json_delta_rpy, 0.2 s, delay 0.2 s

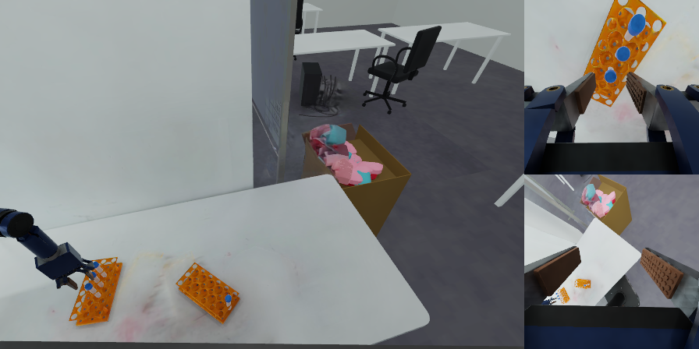R 249 -499 711, 57 2 -82, -49 -79 -36, 75. L 377 598 142, 2 1 -100, 62 -78 0, 42. Base. Camera 17 0 972, 73 0 -68, 1 -100 0

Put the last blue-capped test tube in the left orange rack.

{"left": {"position": {"x": 0.7, "y": 0.3, "z": 1.7}, "grip": 0.57}}
